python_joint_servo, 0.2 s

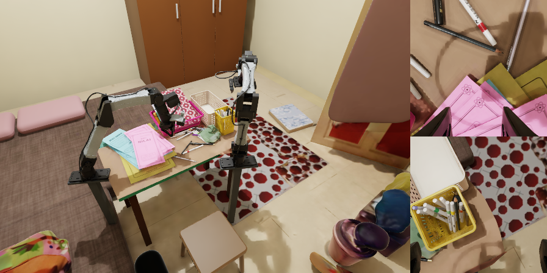R joints -14 77 98 -84 -7 -11, 273 -449 300, 47 1 -88, -1 -100 -1, 98. L joints -70 124 121 -74 6 30, 139 -46 142, -4 -24 -97, -98 19 -1, 41. Camera -866 -114 951, 76 -9 -65, -12 -99 0
right.servo_j([-0.241, 1.348, 1.714, -1.468, -0.117, -0.199])
right.gripper.move(0.098)
left.servo_j([-1.228, 2.160, 2.104, -1.295, 0.113, 0.524])
left.gripper.move(0.041)

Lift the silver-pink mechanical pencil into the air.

left.servo_j([-1.354, 2.240, 2.146, -1.271, 0.132, 0.572])
left.gripper.move(0.040)
